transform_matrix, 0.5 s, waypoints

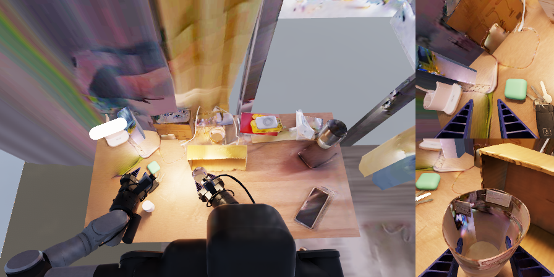R 369 84 70, 73 56 -40, 63 -78 5, 52. L 373 320 177, 84 -16 -53, -50 -63 -60, 30. Camera 67 40 1239, 39 1 -92, -2 -100 -2
right matrix: 0.284 0.625 0.727 0.369 0.283 -0.779 0.559 0.084 0.916 0.047 -0.399 0.070; gripper: 0.052
left matrix: 0.234 -0.497 0.836 0.373 -0.762 -0.628 -0.160 0.320 0.604 -0.600 -0.525 0.177; gripper: 0.030

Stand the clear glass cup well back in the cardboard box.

right matrix: 0.284 0.626 0.727 0.395 0.281 -0.779 0.561 0.086 0.917 0.045 -0.397 0.071; gripper: 0.011
left matrix: 0.233 -0.497 0.836 0.373 -0.763 -0.626 -0.160 0.320 0.603 -0.600 -0.525 0.177
